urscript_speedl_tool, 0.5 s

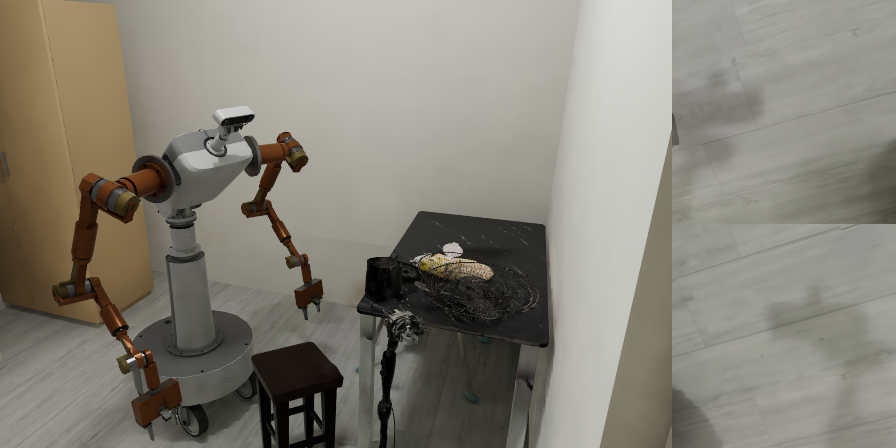R -593 1260 1396, 10 99 -7, -59 0 -80, 84. L -115 1246 2151, 12 99 -9, -59 0 -81, 84. Base. Camera 920, 0 34 94, 100 0 0

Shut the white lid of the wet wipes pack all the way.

speedl(in_tool([0.000, 0.000, 0.000, 0.00, 0.00, 0.00]), a=5) # right
rq_move(0) # right
speedl(in_tool([0.000, 0.000, 0.000, 0.00, 0.00, 0.00]), a=5) # left
rq_move(3) # left
set_base([0.048, -0.008, -0.056])
